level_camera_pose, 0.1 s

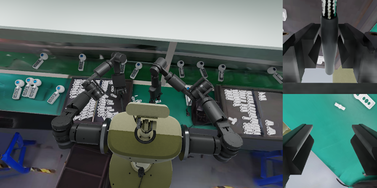R 129 1108 547, 12 99 -9, 63 0 78, 44. L -138 1179 616, 8 85 -51, 99 1 17, 18. Camera 1249, 2 88 48, 100 -2 0
R532777387512599491563500578044 L465795404508585449599501517018

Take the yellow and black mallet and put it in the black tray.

R532777387512599491563500578045 L464801404508584447599501516000
